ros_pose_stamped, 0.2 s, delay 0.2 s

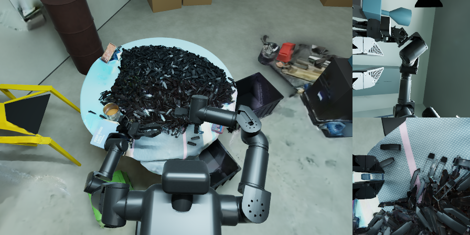R 500 -104 49, -2 -9 -100, 98 -18 -1, 15. L 410 120 211, -12 -91 40, -99 16 7, 25. Camera -117 29 1174, 53 0 -85, 3 -100 2
right_pose: {position: {x: 0.4996, y: -0.1042, z: 0.0495}, orientation: {x: 0.766, y: 0.641, z: -0.039, w: 0.028}}
right_gripper: {position: 0.0154}
left_pose: {position: {x: 0.4098, y: 0.1195, z: 0.2113}, orientation: {x: 0.379, y: -0.397, z: 0.527, w: 0.648}}
left_gripper: {position: 0.0253}

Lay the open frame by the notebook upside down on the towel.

right_pose: {position: {x: 0.5053, y: -0.1226, z: 0.0482}, orientation: {x: 0.788, y: 0.606, z: -0.083, w: 0.065}}
right_gripper: {position: 0.0000}
left_pose: {position: {x: 0.4098, y: 0.1196, z: 0.2114}, orientation: {x: 0.379, y: -0.398, z: 0.527, w: 0.648}}
left_gripper: {position: 0.0258}
